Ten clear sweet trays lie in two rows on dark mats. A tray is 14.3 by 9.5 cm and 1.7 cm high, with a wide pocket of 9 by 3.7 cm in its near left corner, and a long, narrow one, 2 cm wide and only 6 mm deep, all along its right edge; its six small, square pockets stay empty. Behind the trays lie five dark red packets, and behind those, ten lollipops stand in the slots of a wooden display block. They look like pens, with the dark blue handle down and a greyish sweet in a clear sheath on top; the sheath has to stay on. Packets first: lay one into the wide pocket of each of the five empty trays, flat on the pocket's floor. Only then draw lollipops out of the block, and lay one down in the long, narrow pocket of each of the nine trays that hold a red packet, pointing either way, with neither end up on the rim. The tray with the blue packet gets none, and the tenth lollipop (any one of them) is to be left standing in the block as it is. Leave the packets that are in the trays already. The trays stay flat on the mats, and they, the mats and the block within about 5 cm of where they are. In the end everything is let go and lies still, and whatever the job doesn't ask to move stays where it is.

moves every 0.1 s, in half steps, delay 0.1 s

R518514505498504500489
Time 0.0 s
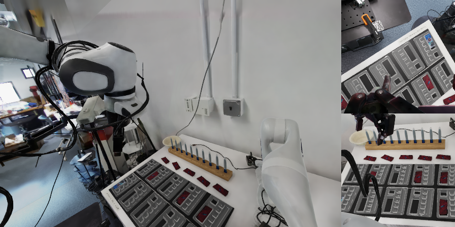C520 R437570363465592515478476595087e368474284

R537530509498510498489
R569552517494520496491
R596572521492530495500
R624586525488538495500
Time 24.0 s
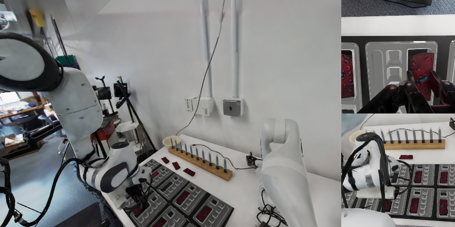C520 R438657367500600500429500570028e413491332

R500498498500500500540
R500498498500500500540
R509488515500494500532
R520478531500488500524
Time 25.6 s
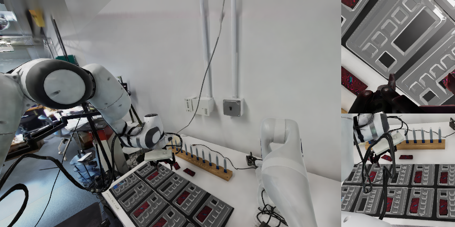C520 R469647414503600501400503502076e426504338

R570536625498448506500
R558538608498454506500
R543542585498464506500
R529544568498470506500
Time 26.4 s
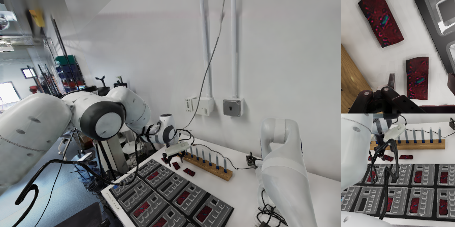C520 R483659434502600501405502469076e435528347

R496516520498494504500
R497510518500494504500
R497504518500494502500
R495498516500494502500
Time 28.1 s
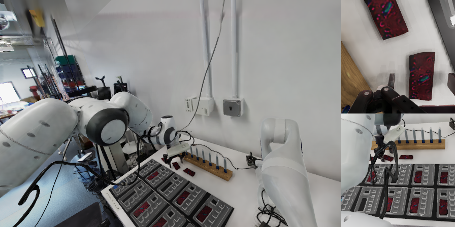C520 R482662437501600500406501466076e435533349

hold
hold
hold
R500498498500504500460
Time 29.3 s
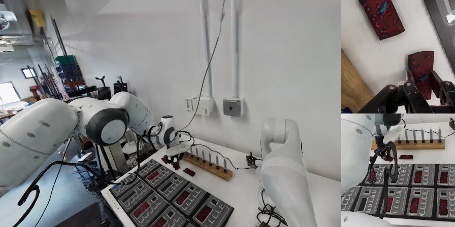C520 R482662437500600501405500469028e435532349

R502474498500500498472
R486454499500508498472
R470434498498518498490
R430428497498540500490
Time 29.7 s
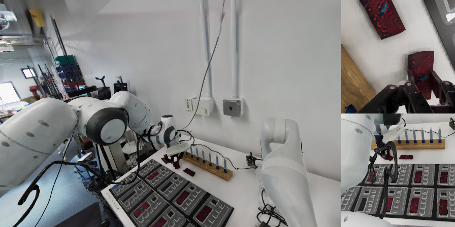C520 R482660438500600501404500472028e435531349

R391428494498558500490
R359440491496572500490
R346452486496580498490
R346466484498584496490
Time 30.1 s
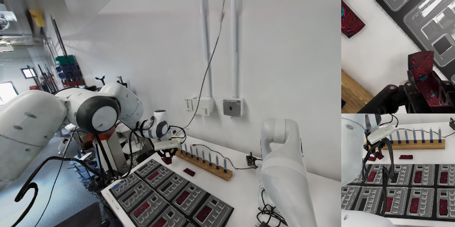C520 R468652441498600500400498501028e429523350

R350476481500586496490
R364484478502584496490
R374490478502580496490
R396494478502570494490
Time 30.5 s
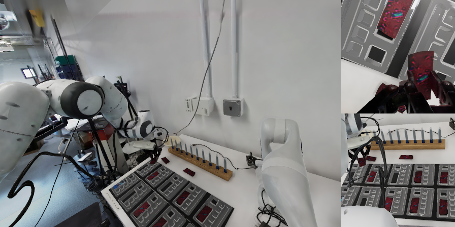C520 R445651442498600500410498543028e417514353

R412498481502560494490
R433500483502542496490
R447504484502528496490
R465508485502516496490
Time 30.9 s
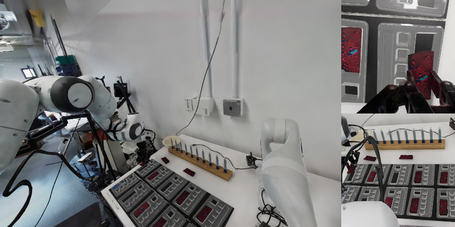C520 R430652442499600499425500567028e409511355

R475512486504508496490
R485514489504504498490
R491516491
R495518492
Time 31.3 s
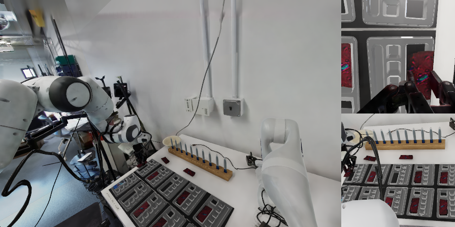C520 R426654441499600499429500570028e407511356

R496520494
R496516496
R498512498
R498508498
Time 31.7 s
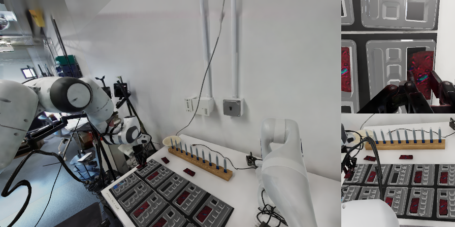C520 R425656440499600499429500570028e407512356

R500506498
R500506498
R500506498
R498504498
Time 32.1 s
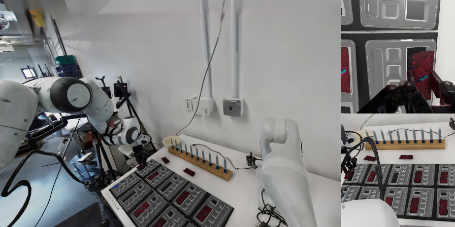C520 R426656440499600500429500570028e406512357

hold
hold
hold
hold
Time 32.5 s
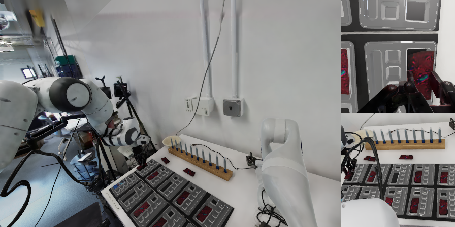C520 R425657440500600500429500570028e406512357

hold
R502498500
R504498500
R504498500
R504498500
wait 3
R502498502500500500533
R502498502500500500533
R502496500500500500533
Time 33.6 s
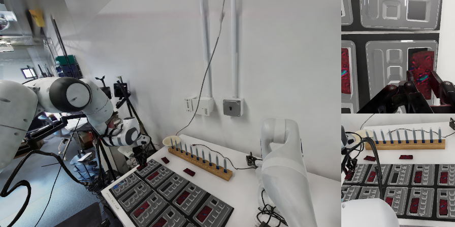C520 R426657440500600500429500571032e406512357

R502496502500500500526
R519482509500484500518
R535468515500468500510
R564458523500442500500
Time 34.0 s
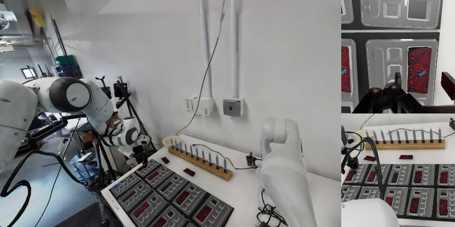C520 R427656441500600501427499569061e407512357

R584456528496420500500
R599464533496406498500
R605474538496400498500
R606494544496398500500
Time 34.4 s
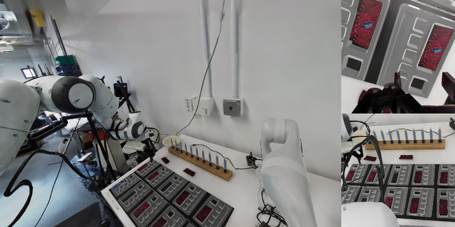C520 R438649444501600502408500539062e412512354

R604512548496398500500
R602532550496400500500
R600544553498402500500
R582558546498412500500
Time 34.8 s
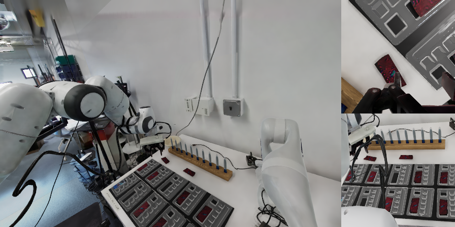C520 R453647449501600501400501490062e420518353

R565566541498422500500
R540568531498446500500
R524566524498466500500
R513556517498480500500
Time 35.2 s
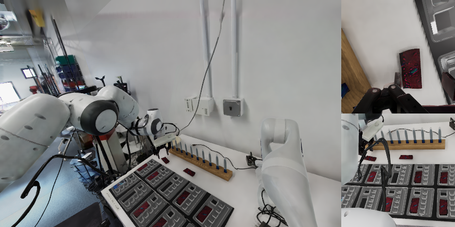C520 R462654453500600501410501457062e426529355

R509546513498488500500
R509536511498492500500
R509528509498494498500
R507522510498494498500
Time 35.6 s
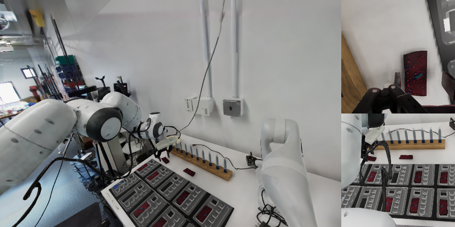C520 R462660453499600501412500453062e427534357

R507516508498494498500
R505512508498494498500
R504510506498494498500
R504510506498494498500
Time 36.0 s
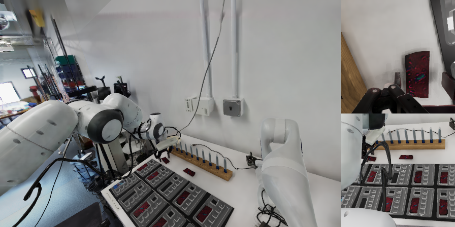C520 R463661454499600501412500453062e427536357

R504510506498494498500
R504510504
R504508504
R504504502
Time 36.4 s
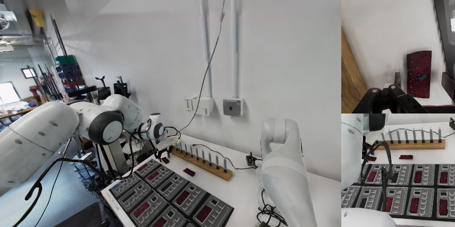C520 R463662454500600500413500451062e427537357

hold
hold
hold
hold
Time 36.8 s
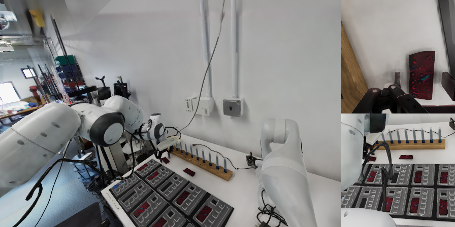C520 R464662455500600500413500451062e427538357

hold
hold
hold
R498500496
R498500496
R498500496
R498500496
R498500496
R498500496
R498500496
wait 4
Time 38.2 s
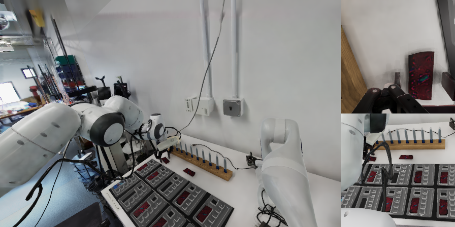C520 R463663454500600500413500451062e427538357

hold
R498496498500498500460
R498494496500496500460
R498494496500496500460
R500496496500498498460
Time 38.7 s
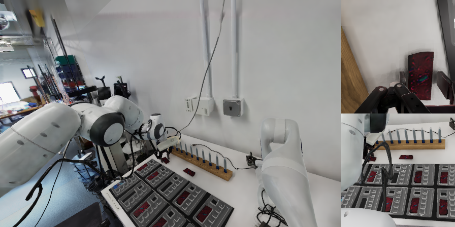C520 R463663454500600500413500450045e427538357

R500496498500500498460
R500498498500500498468
R500500500500500500470
R500500500500500500471
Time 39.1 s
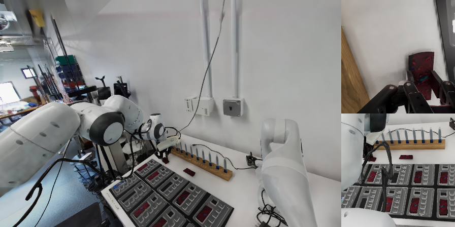C520 R463662454500600500414500449029e427537357

R502486500502500500471
R502474500
R491454485502510500490
R478442470500520500490
R449440434500544500490
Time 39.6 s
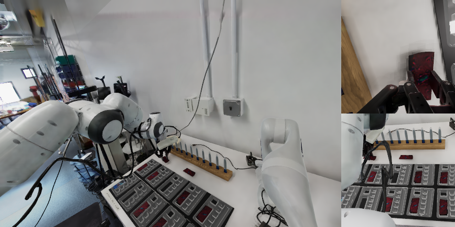C520 R463659453500600500413500450028e427534356

R426442403500566502490
R404454373500584502490
R398460349500594502490
R395468336500600500490
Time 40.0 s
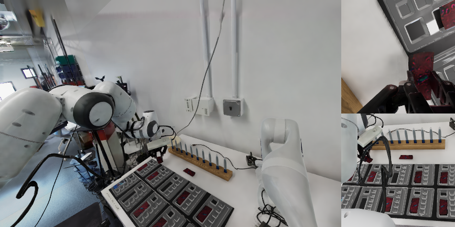C520 R454653443500600500403500476028e424519351

R397470333500602498490
R395474338500604498490
R396476343500604498490
R401480355502600498490
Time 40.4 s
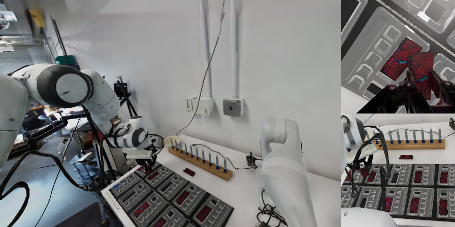C520 R438651420499600499403499523028e416503344

R407484365502596498490
R421488388502574496490
R435492407504554496490
R451496434504534498490
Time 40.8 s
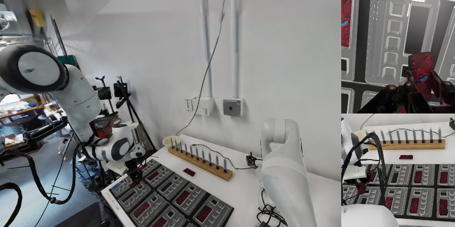C520 R424651399499600499420500560029e406493339

R462500451504522498490
R476506470504514498490
R485510485504510498490
R492516499504508498490
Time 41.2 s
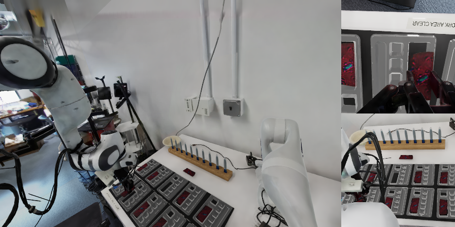C520 R417653388499600499425500566029e402490337

R499518508504508498490
R503520514502508498490
R503522518502508498490
R506520522502508498490
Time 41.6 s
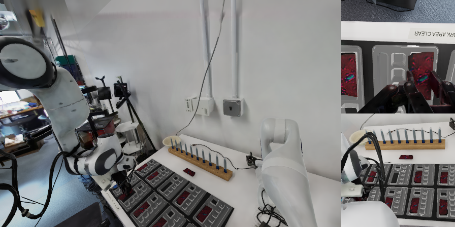C520 R415654385499600499426500567029e402490337

R506518524502506498490
R508516525502506498490
R508514525502506498490
R510514525502506498490
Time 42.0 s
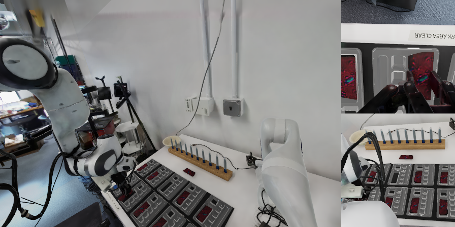C520 R415655385499600499426500567029e401490338

R510514525502506498490
R508512525502506498490
R506512524
R503508516
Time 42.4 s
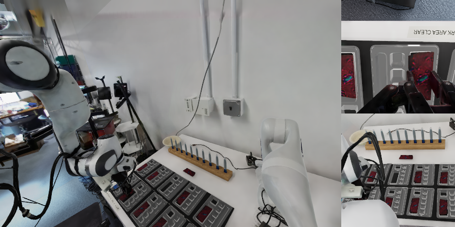C520 R416655387500600500427500568029e401491339

R503504508
hold
hold
R500496498
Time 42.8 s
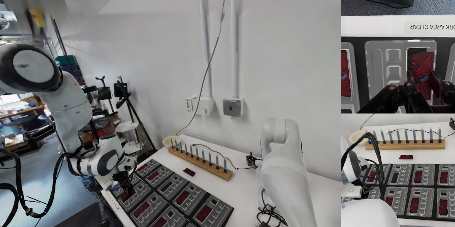C520 R416657388500600500428500569029e401492341

R500496498
R500496498
R500496498
R500496498
R500496498
R500496498
R500496498
R500496498
R500496498
R500496498
R500496498
R500496496
R498498496
R498498496
R498498496
R498500496
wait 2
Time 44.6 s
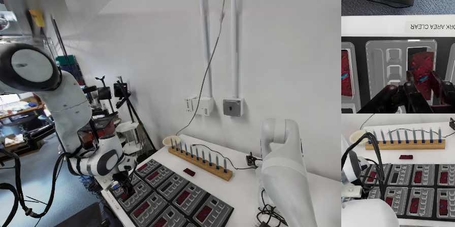C520 R416656388500600500428500569029e401492341

hold
hold
hold
R500500500500500500540
R500498502500500500540
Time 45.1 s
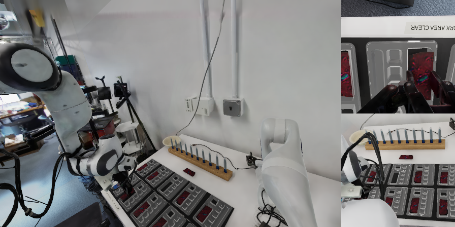C520 R416656388500600500428500569029e401492341

R500498502500500500540
R500498500500500500539
R521490506500490500531
R539482513500482500522
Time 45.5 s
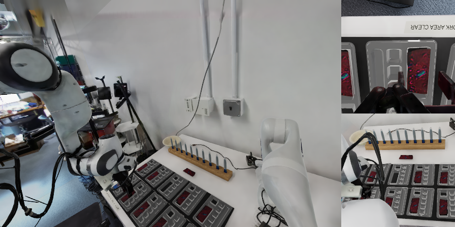C520 R416656388500600500428500569057e401492340

R578474526500464500514
R609470538498450500506
R642470551498434500500
R663476562496422498500
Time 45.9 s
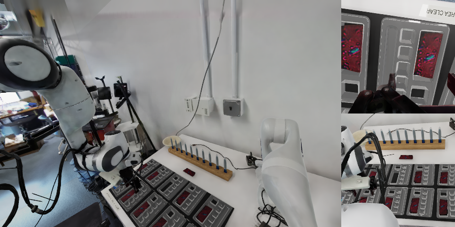C520 R425652391500600502417499556075e406491337

R674484567496416498500
R674496571496412500500
R672512575496412502500
R673524579496410502500
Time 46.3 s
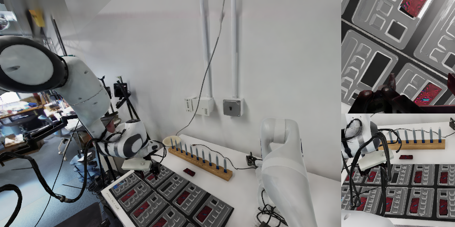C520 R450645398501600501402501519076e416493332

R675534581496410502500
R677540583498410502500
R671548581498416502500
R664552578498420502500
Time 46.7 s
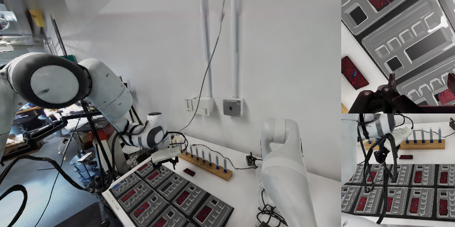C520 R474644407501600501403501474076e428501332

R644560569498430500500
R625564561498440500500
R598570551498452500500
R577572540496460500500
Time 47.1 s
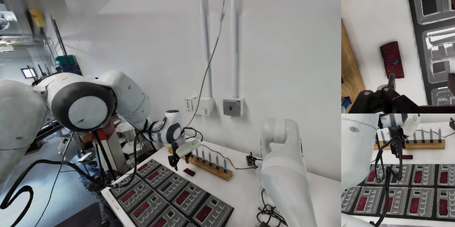C520 R494647415500600501418501443076e439514333

R552572530496472500500
R534572521496482500500
R521566514498490500500
R515560509496494498500
